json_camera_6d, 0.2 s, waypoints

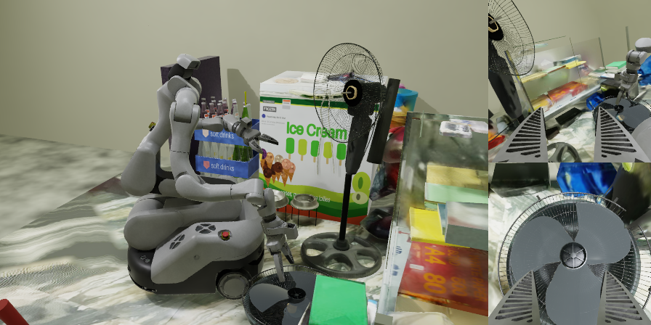R 177 446 1775, 30 92 24, -38 35 -85, 119. L 129 -79 2215, 64 44 -63, -77 45 -46, 95. Base. Head -18 31. Camera 1312, 0 -94 -34
{"right": {"position": [0.177, 0.446, 1.775], "rotation": [0.872, -0.168, -0.460, -0.384, 0.350, -0.854], "gripper": 0.119}, "left": {"position": [0.129, -0.079, 2.215], "rotation": [-0.085, -0.776, -0.625, -0.766, 0.452, -0.457], "gripper": 0.095}, "base": [0.000, 0.000, 0.000], "head": [-0.322, 0.542]}

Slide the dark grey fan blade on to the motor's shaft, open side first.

{"right": {"position": [0.178, 0.457, 1.768], "rotation": [0.870, -0.144, -0.471, -0.407, 0.327, -0.853], "gripper": 0.119}, "left": {"position": [0.131, -0.079, 2.212], "rotation": [-0.107, -0.776, -0.622, -0.778, 0.454, -0.433], "gripper": 0.095}, "base": [0.000, 0.000, 0.000], "head": [-0.322, 0.542]}
